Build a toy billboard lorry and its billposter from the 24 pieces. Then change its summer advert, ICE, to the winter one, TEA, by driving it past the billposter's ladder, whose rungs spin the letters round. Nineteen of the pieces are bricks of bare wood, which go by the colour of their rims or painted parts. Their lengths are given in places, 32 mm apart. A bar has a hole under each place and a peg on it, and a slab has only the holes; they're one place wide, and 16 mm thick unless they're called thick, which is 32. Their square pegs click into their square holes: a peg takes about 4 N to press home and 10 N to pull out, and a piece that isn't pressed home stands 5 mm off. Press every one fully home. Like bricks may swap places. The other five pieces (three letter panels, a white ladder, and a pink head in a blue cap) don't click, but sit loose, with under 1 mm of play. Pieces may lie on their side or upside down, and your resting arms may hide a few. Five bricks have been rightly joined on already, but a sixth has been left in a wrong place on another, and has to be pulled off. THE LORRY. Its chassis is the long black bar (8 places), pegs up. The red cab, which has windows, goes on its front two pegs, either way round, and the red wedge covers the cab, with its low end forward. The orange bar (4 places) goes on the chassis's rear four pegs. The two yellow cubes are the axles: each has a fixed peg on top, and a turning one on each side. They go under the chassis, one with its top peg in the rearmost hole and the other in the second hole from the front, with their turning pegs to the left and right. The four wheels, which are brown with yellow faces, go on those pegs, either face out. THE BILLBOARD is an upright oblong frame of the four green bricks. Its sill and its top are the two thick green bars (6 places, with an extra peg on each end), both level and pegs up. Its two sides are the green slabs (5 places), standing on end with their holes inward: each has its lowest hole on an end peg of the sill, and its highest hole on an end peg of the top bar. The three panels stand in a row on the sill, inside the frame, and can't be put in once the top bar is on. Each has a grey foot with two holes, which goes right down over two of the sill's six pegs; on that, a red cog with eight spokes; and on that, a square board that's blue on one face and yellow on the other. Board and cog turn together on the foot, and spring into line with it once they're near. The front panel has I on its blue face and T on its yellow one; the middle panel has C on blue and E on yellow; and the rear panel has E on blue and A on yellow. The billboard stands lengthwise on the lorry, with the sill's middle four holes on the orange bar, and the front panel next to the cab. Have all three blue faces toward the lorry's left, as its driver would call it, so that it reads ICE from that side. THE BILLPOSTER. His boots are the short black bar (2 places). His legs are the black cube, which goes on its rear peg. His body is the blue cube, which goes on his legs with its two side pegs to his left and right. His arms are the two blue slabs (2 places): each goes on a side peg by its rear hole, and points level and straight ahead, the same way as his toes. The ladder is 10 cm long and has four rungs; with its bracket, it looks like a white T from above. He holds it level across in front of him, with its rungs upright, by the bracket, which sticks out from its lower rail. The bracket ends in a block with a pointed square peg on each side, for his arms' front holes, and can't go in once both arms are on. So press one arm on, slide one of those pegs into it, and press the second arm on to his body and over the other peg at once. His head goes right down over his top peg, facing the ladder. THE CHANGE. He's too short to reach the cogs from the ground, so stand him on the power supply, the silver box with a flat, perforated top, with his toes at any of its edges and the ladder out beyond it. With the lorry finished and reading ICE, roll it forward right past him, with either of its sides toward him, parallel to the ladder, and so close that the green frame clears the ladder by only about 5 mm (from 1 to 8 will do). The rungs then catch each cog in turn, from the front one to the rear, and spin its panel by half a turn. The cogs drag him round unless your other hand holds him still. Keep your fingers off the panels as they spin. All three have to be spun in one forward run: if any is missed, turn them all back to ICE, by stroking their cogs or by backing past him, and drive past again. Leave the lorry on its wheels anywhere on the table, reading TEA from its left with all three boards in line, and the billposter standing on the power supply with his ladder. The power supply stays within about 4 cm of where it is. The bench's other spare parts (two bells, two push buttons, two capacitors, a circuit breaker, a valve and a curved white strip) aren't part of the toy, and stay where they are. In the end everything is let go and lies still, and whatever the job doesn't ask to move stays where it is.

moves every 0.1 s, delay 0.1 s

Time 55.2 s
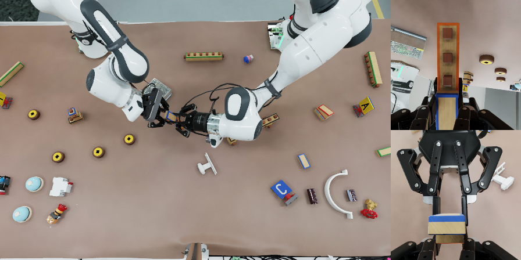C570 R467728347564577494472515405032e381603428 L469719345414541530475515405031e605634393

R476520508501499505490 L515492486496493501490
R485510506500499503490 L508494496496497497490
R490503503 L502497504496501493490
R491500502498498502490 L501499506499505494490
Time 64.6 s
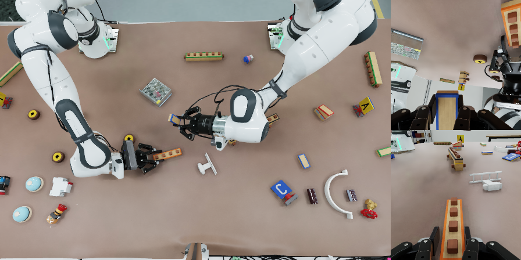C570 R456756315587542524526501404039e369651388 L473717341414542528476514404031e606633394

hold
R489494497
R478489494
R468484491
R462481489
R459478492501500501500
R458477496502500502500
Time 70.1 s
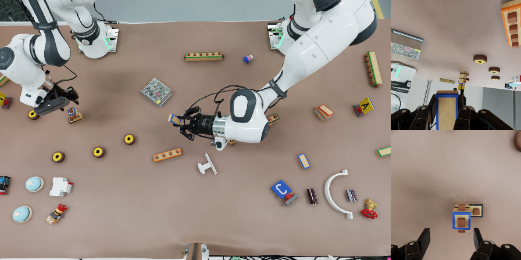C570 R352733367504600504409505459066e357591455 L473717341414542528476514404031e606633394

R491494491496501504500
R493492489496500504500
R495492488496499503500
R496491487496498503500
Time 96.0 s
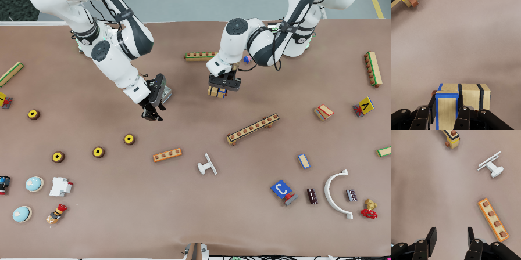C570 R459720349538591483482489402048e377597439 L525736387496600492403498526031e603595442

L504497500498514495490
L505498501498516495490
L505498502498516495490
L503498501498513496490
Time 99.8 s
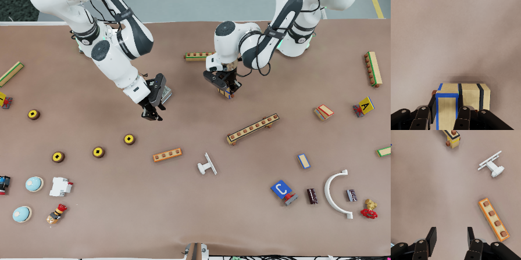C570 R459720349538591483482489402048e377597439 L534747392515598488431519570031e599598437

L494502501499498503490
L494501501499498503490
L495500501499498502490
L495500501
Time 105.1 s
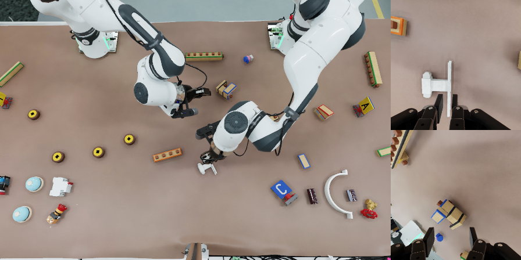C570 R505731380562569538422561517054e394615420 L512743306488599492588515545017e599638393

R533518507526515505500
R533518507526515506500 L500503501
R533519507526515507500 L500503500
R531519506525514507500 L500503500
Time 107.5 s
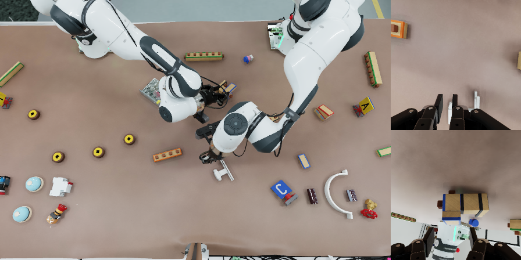C570 R527739390568548556430519569054e405636410 L511743306487599493589514544017e599639393

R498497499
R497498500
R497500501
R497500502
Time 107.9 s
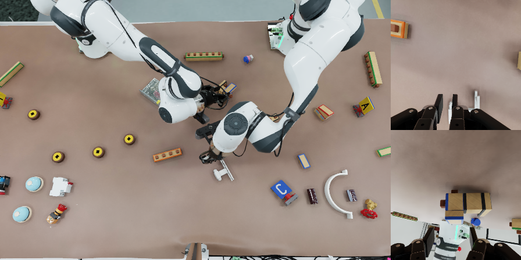C570 R527739389569547555431519570054e405636409 L511743306487599493589514544017e599639393

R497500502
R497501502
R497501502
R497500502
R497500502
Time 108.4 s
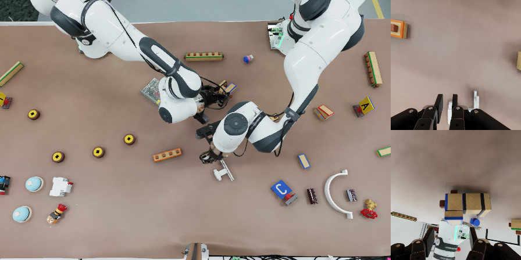C570 R527739389568548556430519569054e405636409 L512743306487599494589514544017e599639393

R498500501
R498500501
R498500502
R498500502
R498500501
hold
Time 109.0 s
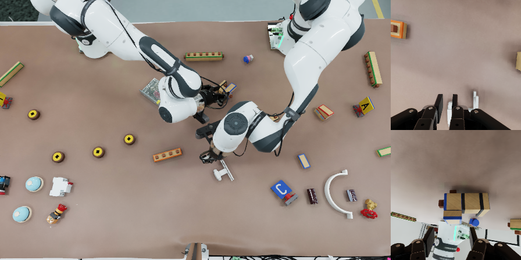C570 R527739389568548556430519569054e405636410 L512743306488599494589514544017e599639393

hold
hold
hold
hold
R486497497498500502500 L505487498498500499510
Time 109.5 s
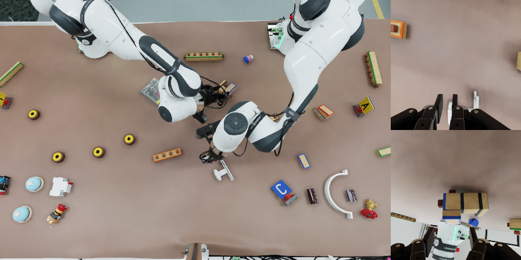C570 R527739389568549555430519569054e404635410 L511743306487599493589514544017e599638393

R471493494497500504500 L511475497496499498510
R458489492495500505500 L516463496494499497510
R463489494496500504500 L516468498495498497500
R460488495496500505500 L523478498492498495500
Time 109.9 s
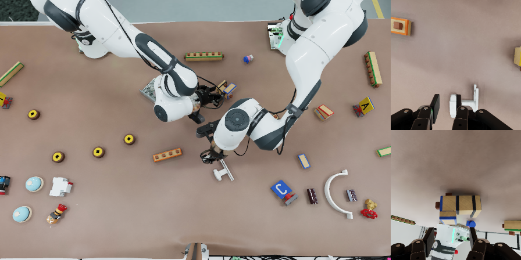C570 R519737387566552553430518569054e401630411 L513735304488599489589515544027e600634395

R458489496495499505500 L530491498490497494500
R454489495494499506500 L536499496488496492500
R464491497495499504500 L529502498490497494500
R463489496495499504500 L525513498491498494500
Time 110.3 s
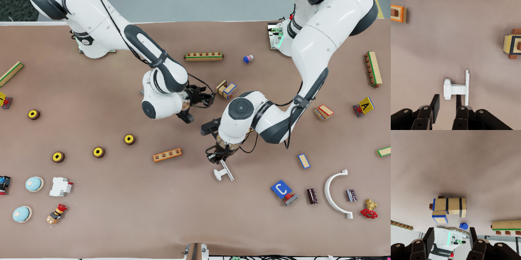C570 R507734385563558551429517568054e396622414 L521733303494598480588515546027e602628398

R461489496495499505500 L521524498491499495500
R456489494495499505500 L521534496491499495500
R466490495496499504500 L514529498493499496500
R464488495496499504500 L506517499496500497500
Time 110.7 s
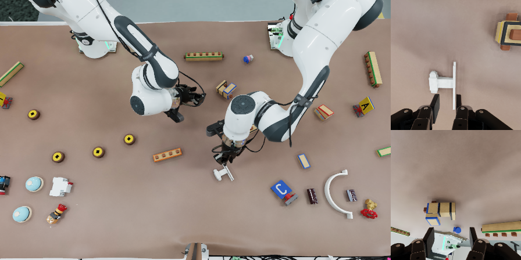C570 R496732383560564548428516568054e391615418 L528741302499596473587514546027e602626399

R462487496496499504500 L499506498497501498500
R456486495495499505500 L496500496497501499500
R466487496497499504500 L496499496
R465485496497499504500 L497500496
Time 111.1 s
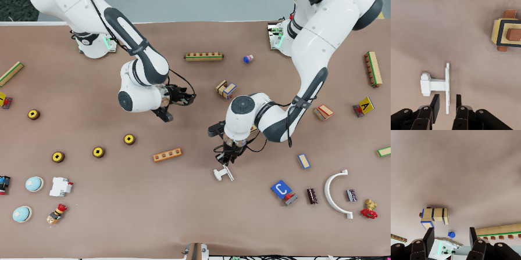C570 R485730381557569545427516567054e387610422 L529742303499596472587514546027e602626399

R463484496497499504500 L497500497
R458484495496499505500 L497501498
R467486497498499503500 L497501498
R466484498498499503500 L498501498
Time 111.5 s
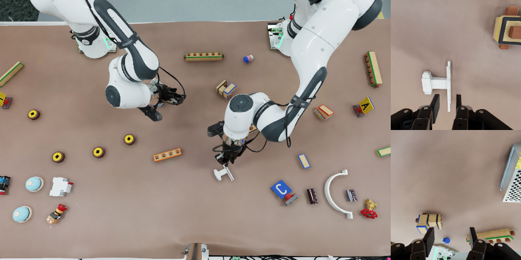C570 R474727379553574542427515566054e383605427 L528742302500595470588514546027e602626399

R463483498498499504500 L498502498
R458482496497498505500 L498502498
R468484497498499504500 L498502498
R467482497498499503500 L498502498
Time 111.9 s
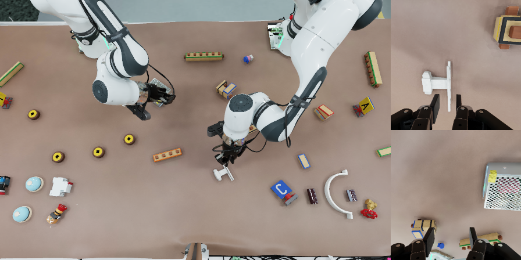C570 R464725377550577539426514566054e379601431 L528742302500595470588514545027e602626399

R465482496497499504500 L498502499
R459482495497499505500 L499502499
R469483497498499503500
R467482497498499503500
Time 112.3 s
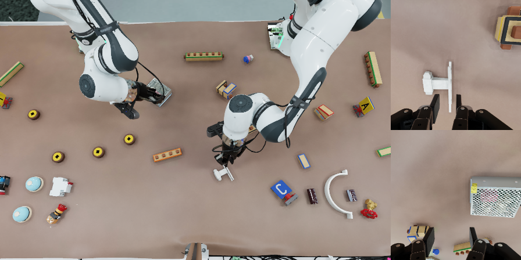C570 R452722375545582536425513565054e375598436 L528742302500595470588515546027e602626399

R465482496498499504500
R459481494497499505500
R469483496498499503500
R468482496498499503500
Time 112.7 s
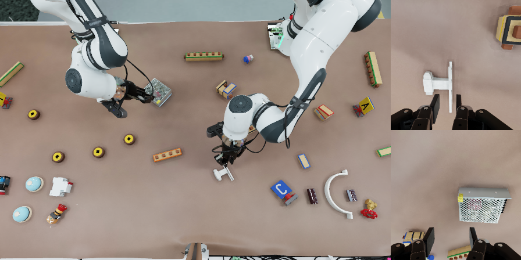C570 R442720374542585533425512565054e372595441 L528743302500595470588515546027e602627399

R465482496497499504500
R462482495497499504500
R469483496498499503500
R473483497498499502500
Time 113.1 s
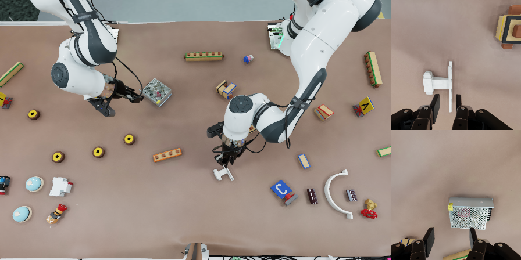C570 R430717372537588529424511564054e368593446 L528742302499595470588515546027e602627399

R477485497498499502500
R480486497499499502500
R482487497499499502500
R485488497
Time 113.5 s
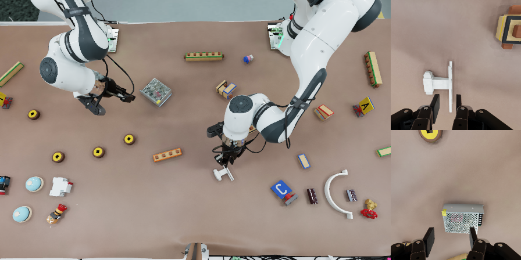C570 R423715371534590527424510564054e366592449 L528742302499595470588515546027e602627399

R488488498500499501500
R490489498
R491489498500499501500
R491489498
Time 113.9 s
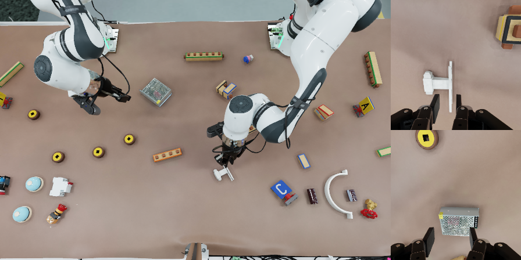C570 R419714370533591526424509564054e365592451 L528742302499595470588515546027e602627399

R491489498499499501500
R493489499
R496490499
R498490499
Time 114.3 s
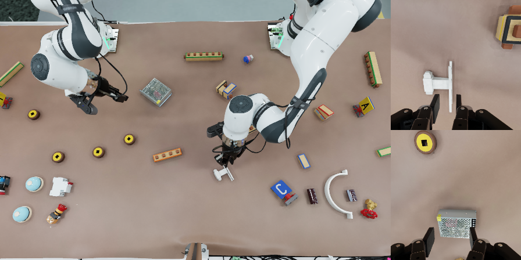C570 R417713370532591525423509564054e364592452 L528742302499595470588515546027e602627399

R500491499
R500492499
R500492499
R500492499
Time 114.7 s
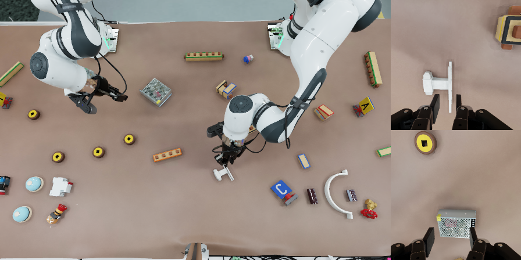C570 R417713370532591525423509564054e364591452 L528743302500595470588515546027e602627399

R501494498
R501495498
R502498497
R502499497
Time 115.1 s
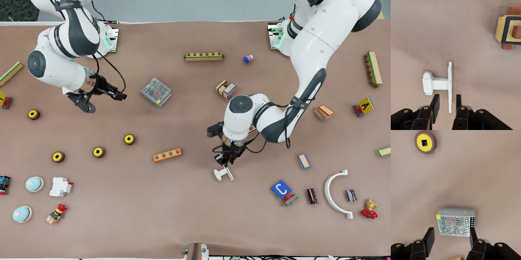C570 R416711370532591525423509563054e364591453 L528743302500595470588515546027e602627399

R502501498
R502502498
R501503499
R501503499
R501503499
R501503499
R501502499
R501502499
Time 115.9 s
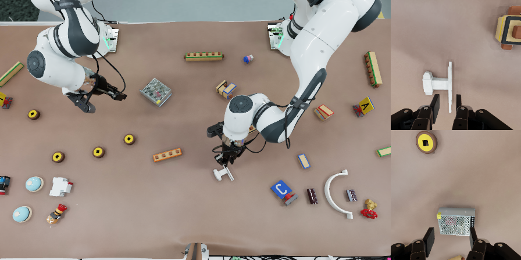C570 R417711370532591526423509563054e364591453 L528743302500595470588515546027e602627399

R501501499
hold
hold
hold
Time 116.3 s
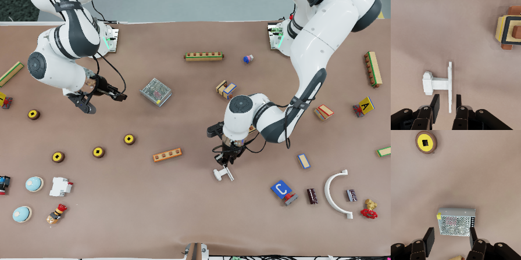C570 R417711370532591526423509563054e364591452 L528743302500595470588515546027e602627399

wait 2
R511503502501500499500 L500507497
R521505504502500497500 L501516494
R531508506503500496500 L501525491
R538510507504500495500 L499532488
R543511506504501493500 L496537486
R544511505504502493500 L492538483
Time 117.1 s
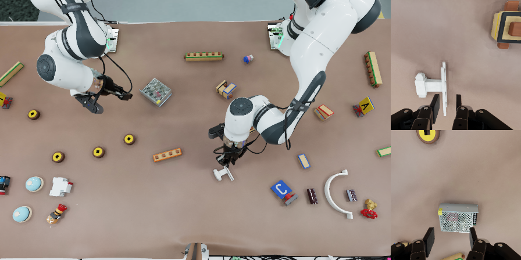C570 R423713372532590529422508562054e366592450 L530747302501596471588513545027e602628398

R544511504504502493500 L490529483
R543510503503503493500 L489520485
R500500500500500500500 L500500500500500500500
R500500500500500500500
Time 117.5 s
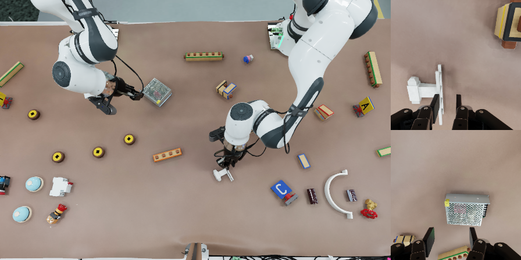C570 R433716374535587533422508562054e369593446 L530751300501596471588513545027e601631396

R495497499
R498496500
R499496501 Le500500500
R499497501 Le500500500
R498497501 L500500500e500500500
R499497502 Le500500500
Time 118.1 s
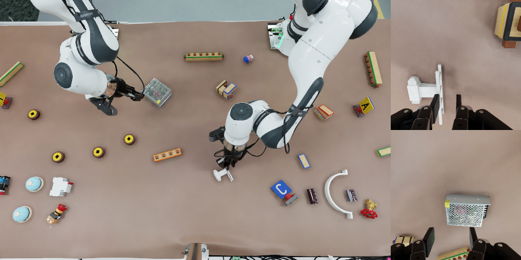C570 R433716374535588533422508561054e369594445 L530751300501596471588513545027e601631396

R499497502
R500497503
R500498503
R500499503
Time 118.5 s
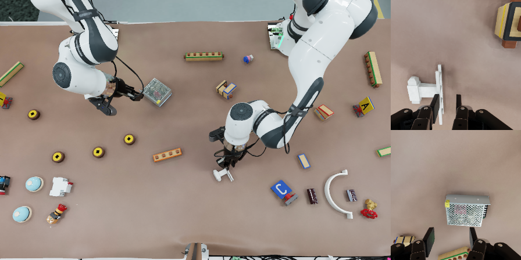C570 R433716374535588533422508562054e369594445 L530751300501596471588513545027e601631396

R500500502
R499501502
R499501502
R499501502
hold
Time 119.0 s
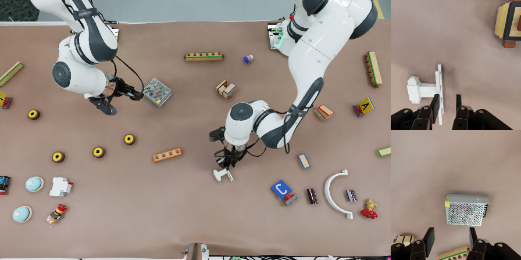C570 R432716374535588533422508561054e369593446 L530751300501596471588513545027e601631396

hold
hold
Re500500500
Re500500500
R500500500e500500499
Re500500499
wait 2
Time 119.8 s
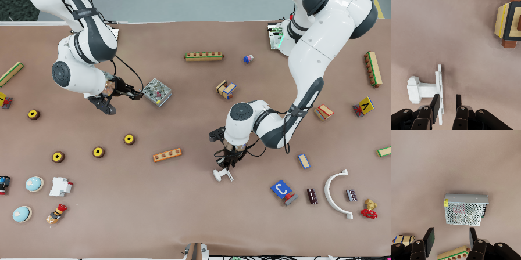C570 R432716375535588533422508562054e368593446 L530751300501596471588513545027e601631396

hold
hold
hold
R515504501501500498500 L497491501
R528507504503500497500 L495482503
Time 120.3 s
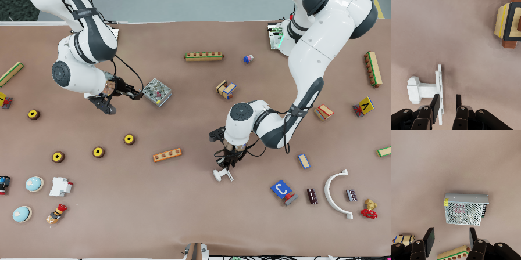C570 R432715375536587533422508562054e368593446 L530751300501596471588513545027e601631396

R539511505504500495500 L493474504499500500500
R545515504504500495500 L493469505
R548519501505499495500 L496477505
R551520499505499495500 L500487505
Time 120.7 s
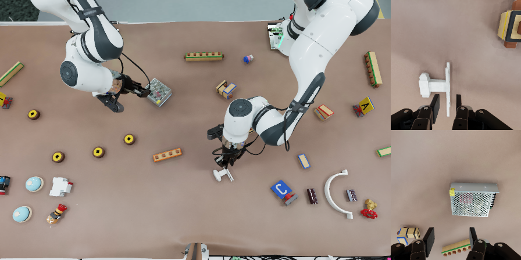C570 R443716379541584536423510563054e371594444 L528743301500595470588514546027e601628398

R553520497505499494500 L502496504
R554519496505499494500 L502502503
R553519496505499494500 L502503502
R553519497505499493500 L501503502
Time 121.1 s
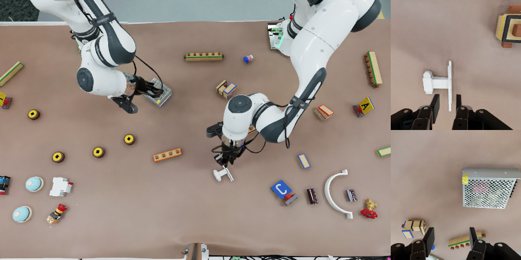C570 R454719381545580539424511564054e374597439 L528742301500595470588514545027e602627399

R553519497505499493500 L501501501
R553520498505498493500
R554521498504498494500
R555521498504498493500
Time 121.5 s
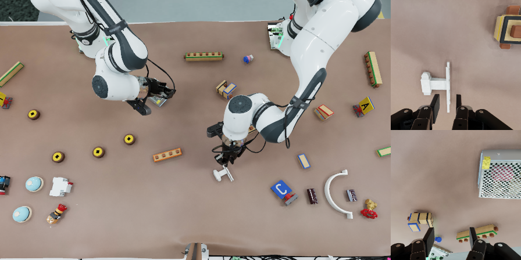C570 R469722383551574543425513565054e379601432 L528742302501596470588514546027e602627399

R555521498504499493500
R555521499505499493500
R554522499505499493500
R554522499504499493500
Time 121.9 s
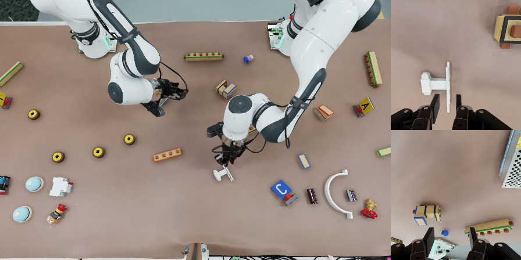C570 R483725385556569547427514566054e384606425 L528742302501596470588514546027e602627399

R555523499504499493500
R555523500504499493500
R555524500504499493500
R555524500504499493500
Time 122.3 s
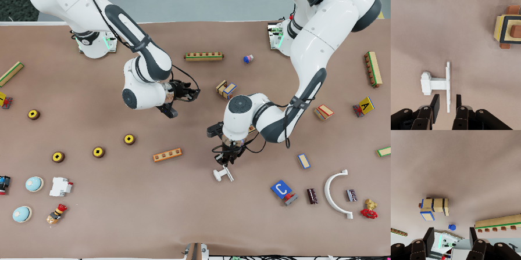C570 R496728386560563549428516567054e389612420 L528742302501596470588514545027e602627399

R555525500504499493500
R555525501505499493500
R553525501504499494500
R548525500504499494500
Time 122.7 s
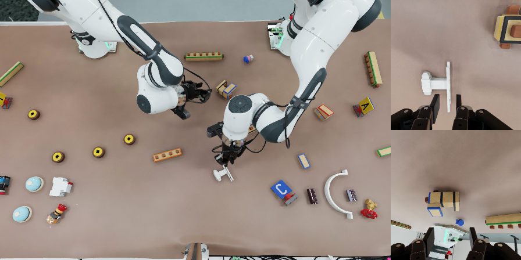C570 R509731388564557552429517568054e394620415 L528742302500596470588514545027e602627399

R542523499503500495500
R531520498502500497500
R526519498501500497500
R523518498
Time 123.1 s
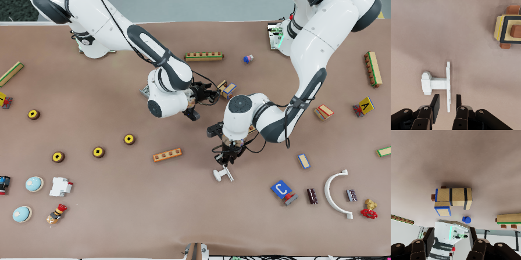C570 R517733389566553554429518568054e398626412 L528742302500596470588514545027e602627399

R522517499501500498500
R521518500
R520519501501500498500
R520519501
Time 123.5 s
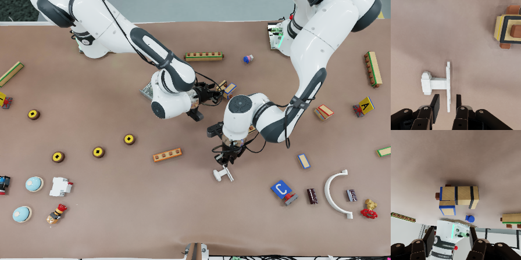C570 R521733389567551554430519569054e400629411 L528742302500596470588514545027e602627399

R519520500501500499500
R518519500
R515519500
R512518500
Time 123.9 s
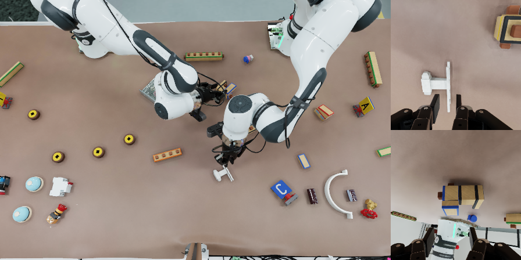C570 R524734389567550555430519569054e401631410 L528742302500596470588514545027e602627399

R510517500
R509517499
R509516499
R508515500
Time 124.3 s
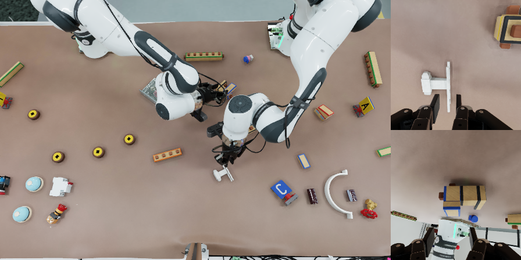C570 R525735389568549555430519569054e402633410 L528742302500596470588514545027e602627399

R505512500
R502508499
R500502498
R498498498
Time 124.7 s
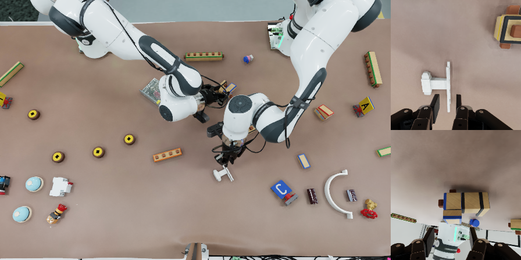C570 R527739389568549555430519569054e404636409 L528742302500596470588514545027e602627399

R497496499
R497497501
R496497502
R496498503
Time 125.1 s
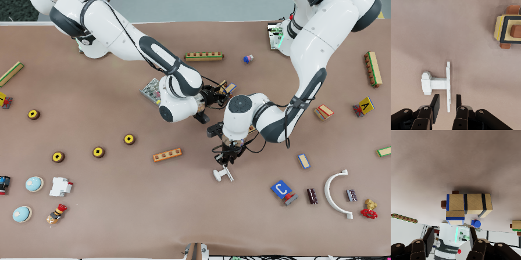C570 R528739388568549554431519569054e404636409 L528742302500596470588514545027e602627399

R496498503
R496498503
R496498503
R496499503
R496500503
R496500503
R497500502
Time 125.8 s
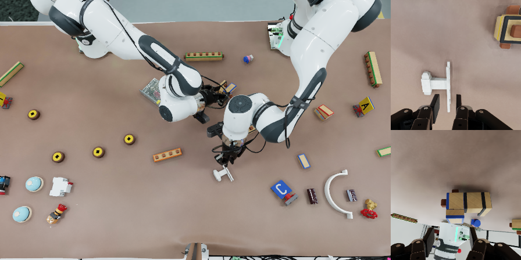C570 R527738389568550555430519569054e404635409 L528742302500596470588514545027e602627399

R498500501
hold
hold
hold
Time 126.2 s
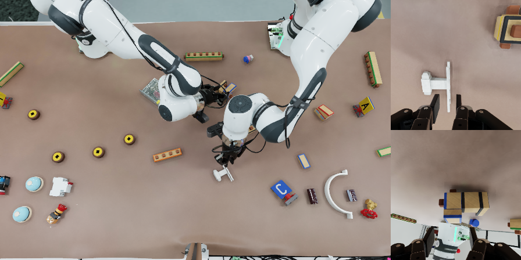C570 R527738389567550555430518569054e404635410 L528742302500596470588514545027e602627399

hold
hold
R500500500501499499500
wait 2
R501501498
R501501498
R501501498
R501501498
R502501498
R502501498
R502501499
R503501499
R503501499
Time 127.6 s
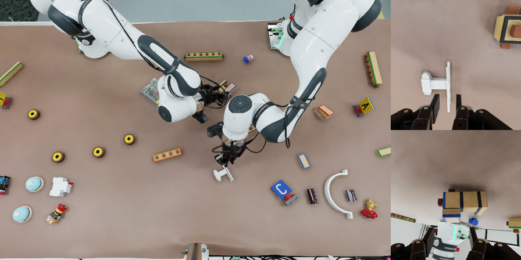C570 R526738389567549556430518569054e404635409 L528742302500596470588514545027e602627399

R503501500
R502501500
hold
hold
